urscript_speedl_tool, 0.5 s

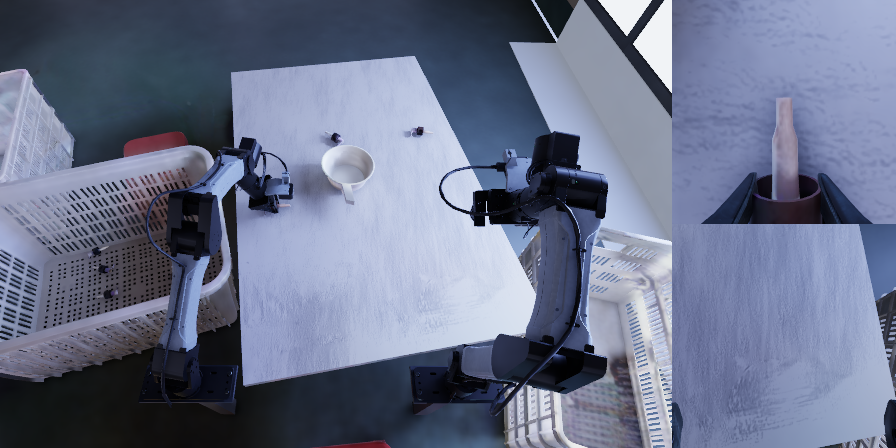R 344 612 435, 0 89 46, 100 -1 1, 98. L -170 916 669, 40 91 7, 2 7 -100, 29. Camera 1344, 2 83 55, 100 -2 0

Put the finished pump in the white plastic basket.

speedl(in_tool([0.000, 0.000, 0.000, 0.00, 0.00, 0.00]), a=5) # right
rq_move(0) # right
speedl(in_tool([0.000, 0.001, 0.002, 0.00, 0.00, 0.01]), a=5) # left
rq_move(194) # left
